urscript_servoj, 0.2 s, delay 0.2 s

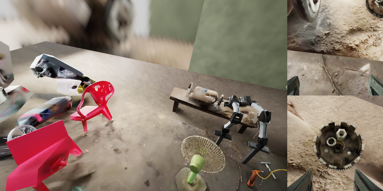R joints 27 123 115 -42 0 0, 509 60 180, 58 30 -76, 45 -89 0, 48. L joints 5 71 75 -57 0 0, 318 230 244, 59 6 -80, 9 -100 -1, 80. Camera -1433 667 1517, 70 35 -62, 45 -89 0
servoj([0.4635, 2.1415, 2.0135, -0.7329, -0.0023, -0.0004]) # right
rq_move(129) # right
servoj([0.0883, 1.2372, 1.3067, -0.9988, -0.0036, 0.0024]) # left
rq_move(47) # left

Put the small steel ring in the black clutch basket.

servoj([0.4093, 1.6826, 1.5693, -0.7019, -0.0014, -0.0025]) # right
rq_move(48) # right
rq_move(48) # left
